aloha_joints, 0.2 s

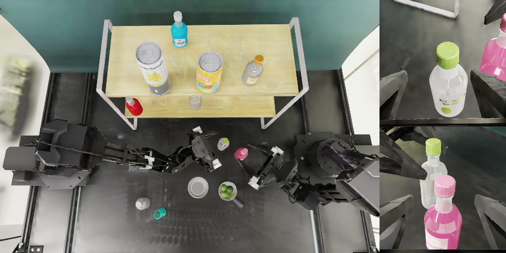R joints 43 22 67 83 -82 -2, 14 -187 82, 63 77 -14, 78 -63 3, 60. L joints -5 32 18 -55 -40 36, 61 -101 75, 46 -81 -36, -88 -48 -3, 59. Camera -117 -4 894, 27 2 -96, 0 -100 -2
[-0.079, 0.552, 0.323, -0.955, -0.699, 0.636, 0.87, 0.750, 0.383, 1.178, 1.443, -1.428, -0.033, 0.88]

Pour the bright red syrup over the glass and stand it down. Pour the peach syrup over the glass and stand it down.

[-0.125, 0.458, 0.230, -1.307, -0.693, 0.932, 0.88, 0.778, 0.156, 1.181, 1.530, -1.410, -0.239, 0.90]
